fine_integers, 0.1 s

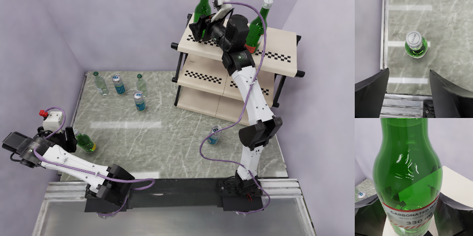R 525 -92 500, 84 53 12, 53 -85 -1, 61. L 155 438 224, 77 7 -64, 2 -100 -8, 63. Camera -173 13 949, 51 -3 -86, -2 -100 2
52537,-9231,49965,-17769,-5037,-19959,6099,15473,43838,22367,-27743,171,-12945,6335

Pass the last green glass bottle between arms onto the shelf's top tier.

52455,-9383,50408,-16991,-4987,-20902,2108,16586,43392,20116,-28442,-421,-13059,6376
